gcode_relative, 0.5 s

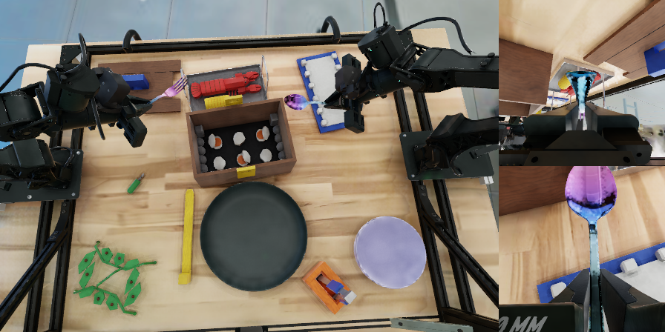R 144 -221 63, 6 63 -77, 99 -13 -2, 8. L 132 218 123, 42 -64 -65, 82 57 -3, 8. Camera -201 -3 748, 27 -1 -96, -5 -100 0

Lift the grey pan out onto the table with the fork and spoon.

T1 G91 G1 X-89.3 Y-10.0 Z-17.0 A0.0 B-0.3 C-11.4 S0.0
T2 G91 G1 X-93.1 Y-20.1 Z-10.5 A0.4 B-0.6 C29.9 S0.0
